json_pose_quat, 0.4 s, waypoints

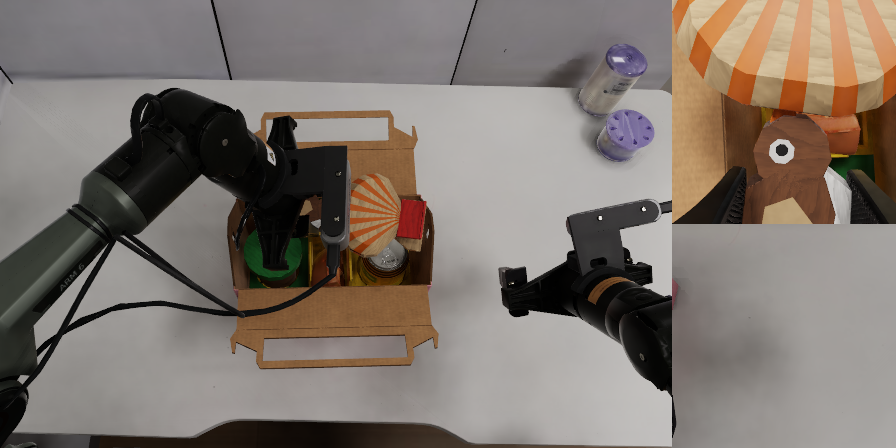R 250 -255 190, 56 12 -82, 21 -98 0, 96. L 296 30 250, 11 -39 -92, -99 4 -13, 41. Camera 10 5 863, 40 -1 -91, 0 -100 1
{"right": {"position": [0.250, -0.255, 0.190], "rotation": [0.030, -0.949, -0.102, -0.297], "gripper": 0.096}, "left": {"position": [0.296, 0.030, 0.250], "rotation": [0.095, 0.670, -0.713, 0.182], "gripper": 0.041}}

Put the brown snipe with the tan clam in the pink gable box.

{"left": {"position": [0.293, 0.033, 0.227], "rotation": [0.092, 0.682, -0.712, 0.142], "gripper": 0.030}}
